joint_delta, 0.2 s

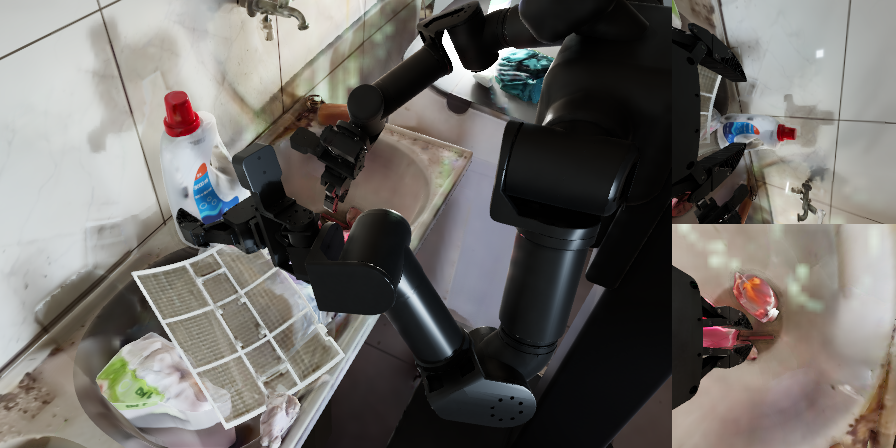R joints -68 -16 99 -67 -136 22 -69, 480 -82 -74, 19 -21 -96, -7 -98 20, 26. L joints 3 17 32 -146 21 69 -30, 480 325 284, 93 -27 -26, -27 -96 1, 105. Camera 1 770 868, 34 -60 -72, -87 -49 0

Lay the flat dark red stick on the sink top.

R513526516563513513534499
